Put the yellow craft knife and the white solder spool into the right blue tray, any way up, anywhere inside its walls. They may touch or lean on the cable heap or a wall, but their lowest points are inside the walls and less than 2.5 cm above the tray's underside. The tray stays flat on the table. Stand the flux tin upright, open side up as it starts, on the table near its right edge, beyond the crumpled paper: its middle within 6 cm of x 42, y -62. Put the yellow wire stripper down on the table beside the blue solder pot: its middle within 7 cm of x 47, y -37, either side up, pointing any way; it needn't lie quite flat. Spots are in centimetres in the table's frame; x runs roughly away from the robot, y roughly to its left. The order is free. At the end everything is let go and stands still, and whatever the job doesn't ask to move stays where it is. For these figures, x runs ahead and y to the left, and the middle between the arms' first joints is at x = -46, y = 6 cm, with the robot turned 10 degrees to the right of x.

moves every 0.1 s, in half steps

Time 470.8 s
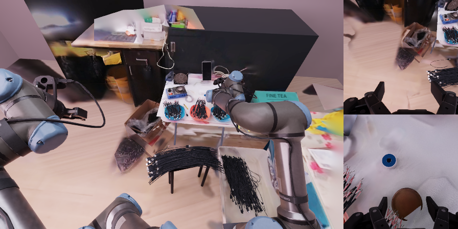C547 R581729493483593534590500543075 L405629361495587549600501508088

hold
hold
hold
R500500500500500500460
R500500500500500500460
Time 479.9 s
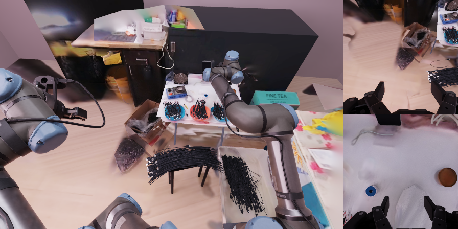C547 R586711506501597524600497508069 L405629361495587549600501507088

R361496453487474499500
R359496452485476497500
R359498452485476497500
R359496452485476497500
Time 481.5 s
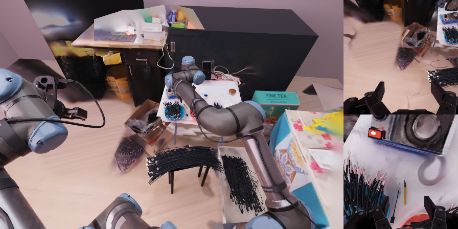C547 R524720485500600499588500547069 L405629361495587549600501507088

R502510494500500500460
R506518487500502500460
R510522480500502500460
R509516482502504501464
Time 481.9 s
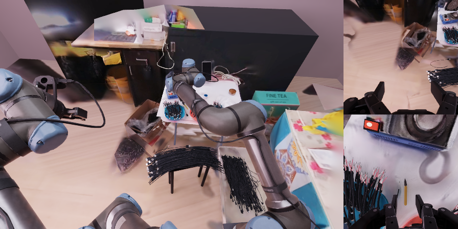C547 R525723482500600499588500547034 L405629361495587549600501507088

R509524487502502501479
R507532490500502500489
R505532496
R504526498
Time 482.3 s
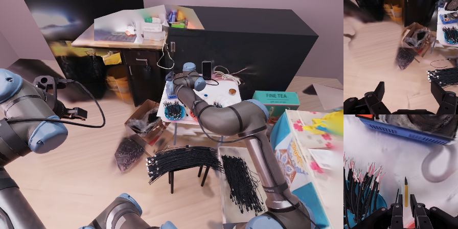C547 R526728481500600499589500546018 L405629361495587549600501507088

R503524499
R503520499
R502514501
R503508499
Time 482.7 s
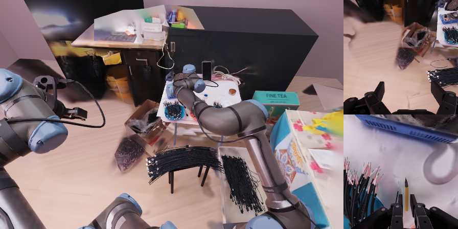C547 R526731480500600499589500546018 L405629361495587549600501507088

R503504499
hold
hold
hold
R502500501500502500482
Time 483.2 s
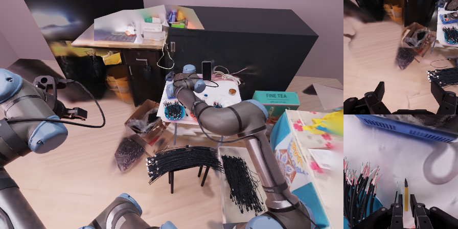C547 R526732480500600499589500546018 L405629361495587549600501507088

R502500501500502500482
R500500500500500500482
R500500500500500500494
R500500500500500500494
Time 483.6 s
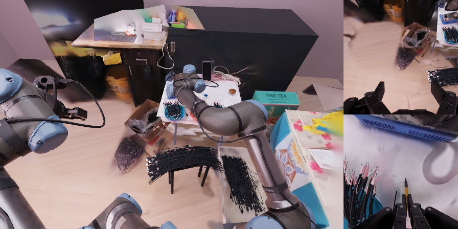C547 R526732480500600499589500545006 L405629361495587549600501507088

R500500500500500500494
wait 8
R500488500
R500474500
R500438500
R499406502
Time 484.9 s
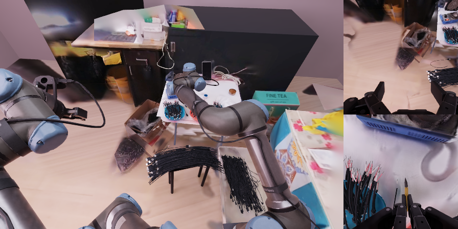C547 R526726480500600499589500545006 L405629361495587549600501507088

R533400486502480501494
R568414468502460501494
R585450460502452501494
R572476466502458501494
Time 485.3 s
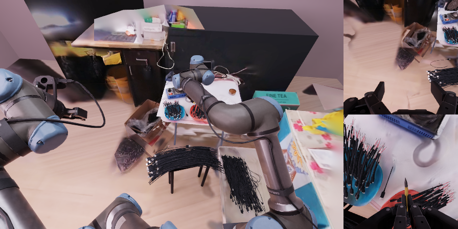C547 R537714475500600499577501564006 L405629361495587549600501507088

R541494481500478500494
R517494492500490500494
R500494500
hold
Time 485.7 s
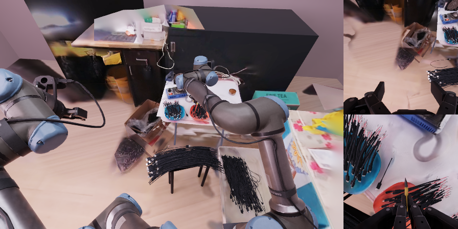C547 R541713473500600499572501569006 L405629361495587549600501507088

hold
R499496502
R499496502
R521496490500488500494
R543496478500476500494
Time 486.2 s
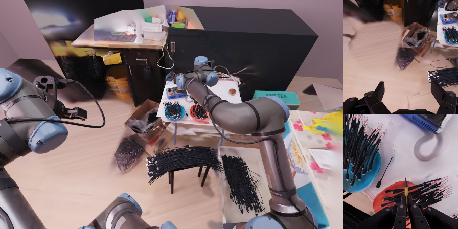C547 R543714472500600499569501572006 L405629361495587549600501507088

R586496458500452500494
R612494448502438501494
R634496436502424501494
R636494433502422501494
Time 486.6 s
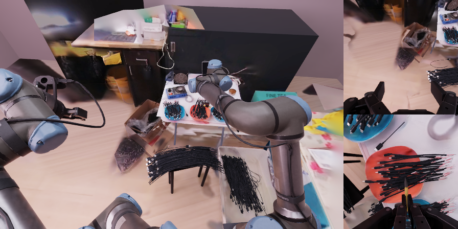C547 R563713462500600499536501593006 L405629361495587549600501507088

R637496431501422498494
R639494432501422498494
R610522447500438500494
R583546460500452500494
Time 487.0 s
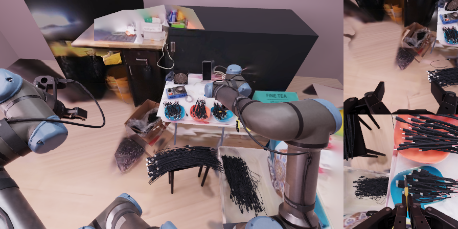C547 R585715451500600499492501600006 L405629361495587549600501507088

R538558482500478500494
R515554491500490500494
R500540500
R501532498
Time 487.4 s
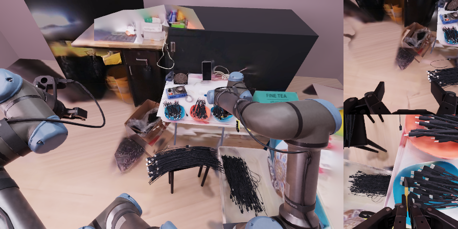C547 R588724450500600500484500599006 L405629361495587549600501507088

R501516498
R500508500
hold
hold
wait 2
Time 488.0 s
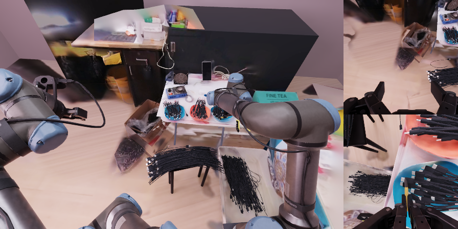C547 R589725450500600500484500599006 L405629361495587549600501507088

R500480500500500500540
R500458500500500500540
R493428519502514501540
R484412540503526502533
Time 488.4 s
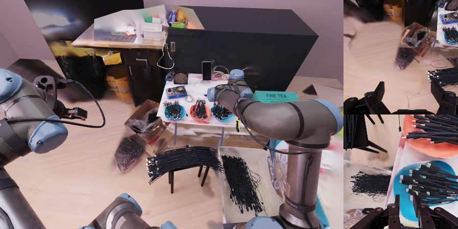C547 R588718451500600500489500599035 L405629361495587549600501507088

R464430582507550504521
R451458609508562505508
R443488630510572507500
R443496630510572507500
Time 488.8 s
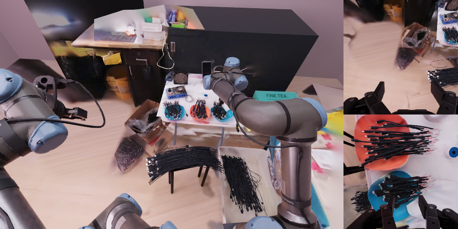C547 R580710471498600506528495596050 L405629361495587549600501507088

R443502630507572507500
R441502631507570507500
R445514626507570507500
R445530622510570507500
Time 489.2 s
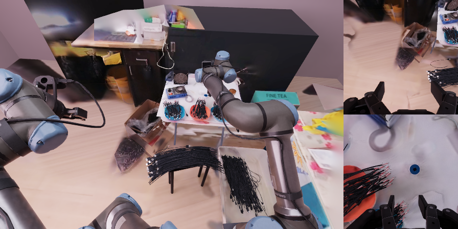C547 R570711495497599512567493574050 L405629361495587549600501507088

R459542593507560504500
R469544570505546503500
R484528532502524501500
R493512515502510501500
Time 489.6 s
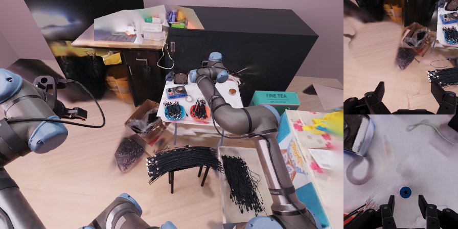C547 R565718506499599516584492554050 L405629361495587549600501507088

hold
hold
R500494500
R500494500
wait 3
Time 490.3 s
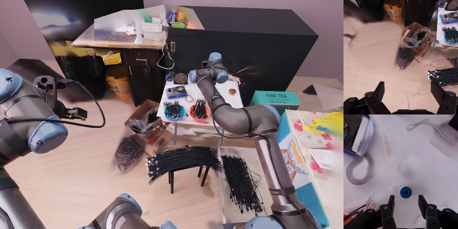C547 R565718506499599516584492553050 L405629361495587549600501507088

hold
hold
hold
R501520503
R501540506
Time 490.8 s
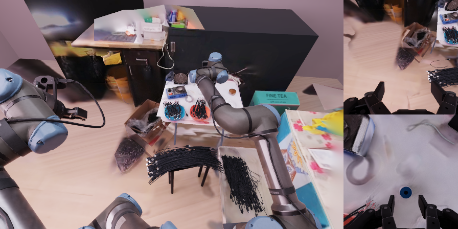C547 R565719506499599516584492553050 L405629361495587549600501507088

R502556508
R503564507
R501552506
R502540504
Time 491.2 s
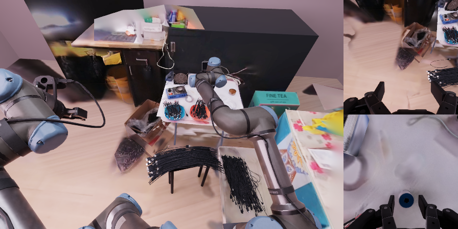C547 R565727508499599517584492553050 L405629361495587549600501507088

R502524501
R502514501
R500508500
R500508500
R501508498
R501508498
R501508498
R500506500
R500506500
R500506500
R501506498
R500506500
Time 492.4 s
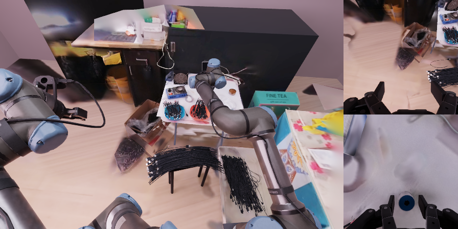C547 R565729508499599516584492553050 L405629361495587549600501507088

R500504500
hold
hold
hold
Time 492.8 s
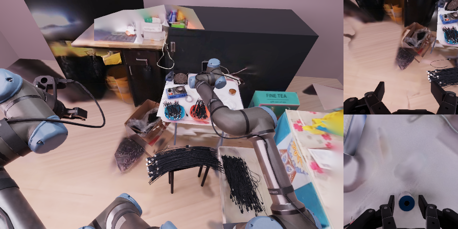C547 R565729508499599516584492553050 L405629361495587549600501507088

R500502500500500500460
R500502500500500500460
R500500500500500500460
R500500500500500500465
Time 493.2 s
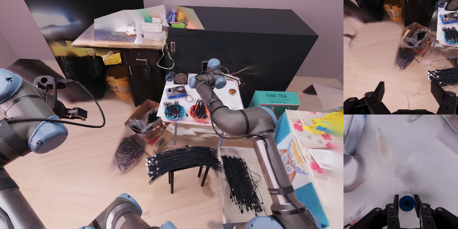C547 R565729508499599516584492553032 L405629361495587549600501507088

R500502500500500500468
R500502500500500500468
R500502500500500500468
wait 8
R501488498
R501474498
R501438498
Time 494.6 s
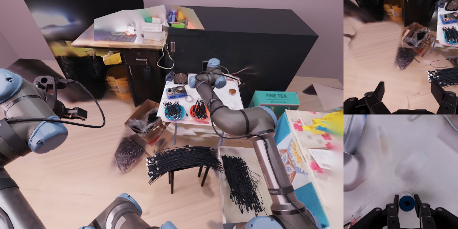C547 R565728507499599515584493553032 L405629361495587549600501507088

R502402501
R520394470498500499490
R537410436496500500490
R547446421494500498490
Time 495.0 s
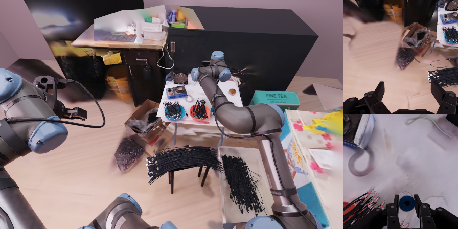C547 R569713500499599513584494554032 L405629361495587549600501507088

R542470432496500500490
R524490463
R510490485
R499490502
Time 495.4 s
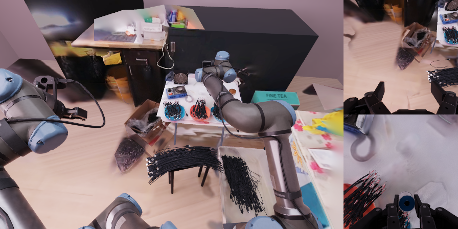C547 R573712494500599511584494554032 L405629361495587549600501507088

R499492502
R499492502
R499490502
R499490502
R499490502
R499492502
R500494500
hold
